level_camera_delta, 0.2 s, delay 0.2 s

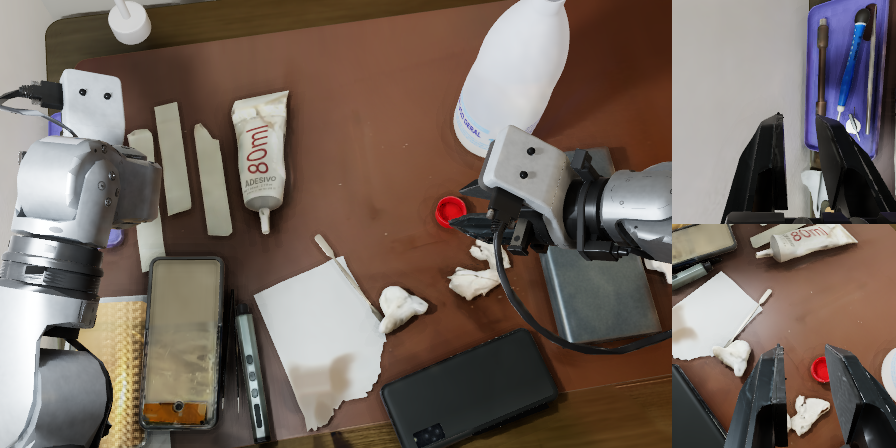R 114 586 211, -70 67 25, 34 0 94, 25. L -258 615 253, -57 74 36, 82 56 12, 20. Camera 712, 0 95 32, 100 0 0

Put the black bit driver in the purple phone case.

R500500500500500500501 L506497502501501497499
